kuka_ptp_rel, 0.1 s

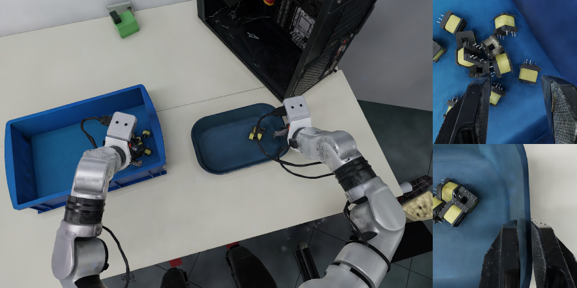R joints -57 -66 44 22 93 52 -17, 378 -262 58, 57 0 -82, -1 -100 -1, 5. L joints -75 37 -36 33 -42 70 -18, 421 117 78, 48 -27 -84, -48 -87 1, 33. Camera 118 -9 761, 35 -9 -93, -25 -97 0

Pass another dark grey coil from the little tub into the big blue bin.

R: PTP_REL {A1 -0.53, A2 0.65, A3 0.17, A4 0.08, A5 -0.24, A6 0.31, A7 -0.03}
R: GRIP(0.0)
L: GRIP(33.3)
